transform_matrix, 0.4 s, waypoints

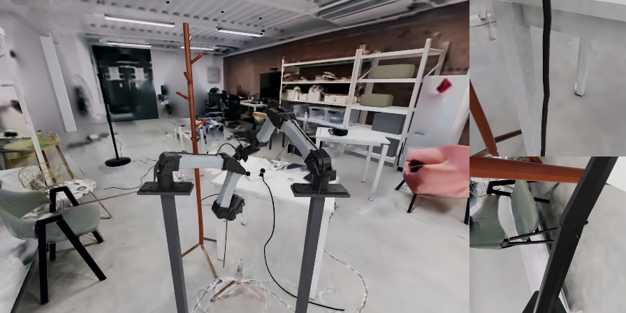R 488 63 954, 27 82 -50, 0 -52 -85, 4. L 308 74 731, 96 10 -27, 10 -99 -2, 98. Camera -741 4 1407, 94 3 -34, 3 -100 0
right matrix: 0.964 -0.002 0.265 0.488 -0.228 -0.519 0.824 0.063 0.136 -0.855 -0.501 0.954; gripper: 0.004
left matrix: 0.269 0.102 0.958 0.308 0.009 -0.995 0.103 0.074 0.963 -0.019 -0.269 0.731; gripper: 0.098

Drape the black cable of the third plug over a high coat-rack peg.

right matrix: 0.965 0.005 0.263 0.488 -0.222 -0.521 0.825 0.063 0.141 -0.854 -0.501 0.954; gripper: 0.000
left matrix: 0.275 0.098 0.957 0.333 0.004 -0.995 0.101 0.074 0.962 -0.024 -0.274 0.718; gripper: 0.094
